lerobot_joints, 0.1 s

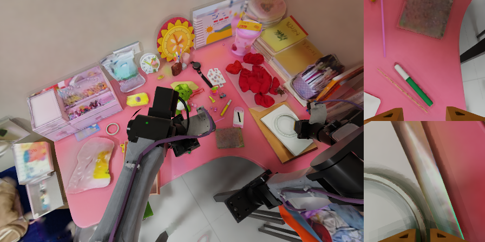R joints -85 93 42 -16 -29 -48, 111 -533 32, 53 -30 -80, -51 -86 -1, 4. L joints -42 104 90 -56 29 53, 252 -116 162, -10 -56 -83, -98 18 0, 24. Camera 115 10 702, 34 -21 -92, -52 -85 0
{"right_j1.pos": -84.7, "right_j2.pos": 92.6, "right_j3.pos": 42.4, "right_j4.pos": -16.3, "right_j5.pos": -29.5, "right_j6.pos": -47.7, "right_grip.pos": 5, "left_j1.pos": -42.4, "left_j2.pos": 104.4, "left_j3.pos": 90.1, "left_j4.pos": -55.6, "left_j5.pos": 28.6, "left_j6.pos": 52.8, "left_grip.pos": 25}

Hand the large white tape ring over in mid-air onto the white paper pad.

{"right_j1.pos": -84.0, "right_j2.pos": 92.6, "right_j3.pos": 42.0, "right_j4.pos": -15.9, "right_j5.pos": -29.4, "right_j6.pos": -47.7, "right_grip.pos": 0, "left_j1.pos": -42.4, "left_j2.pos": 104.4, "left_j3.pos": 90.1, "left_j4.pos": -55.6, "left_j5.pos": 28.6, "left_j6.pos": 52.8, "left_grip.pos": 25}
